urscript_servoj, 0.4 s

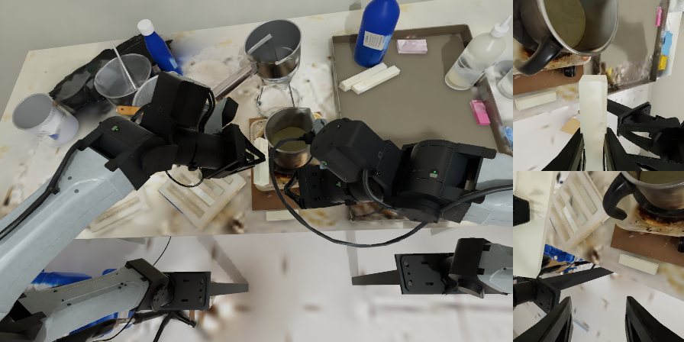R joints 62 71 54 -34 -4 54, 160 -13 229, 25 58 -77, 20 -81 -55, 42. L joints -32 74 61 -44 27 -46, 218 62 253, 13 -65 -74, -1 -75 66, 17. Camera -8 8 727, 39 10 -92, -5 -99 -14
servoj([1.0880, 1.2327, 0.9345, -0.5868, -0.0773, 0.9453]) # right
rq_move(145) # right
servoj([-0.5671, 1.2941, 1.0688, -0.7710, 0.4762, -0.7960]) # left
rq_move(211) # left

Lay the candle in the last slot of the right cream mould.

servoj([1.0515, 1.3225, 0.9558, -0.6202, -0.1658, 0.6510]) # right
servoj([-0.4831, 1.2243, 0.9576, -0.8718, 0.3217, -0.8433]) # left
rq_move(248) # left
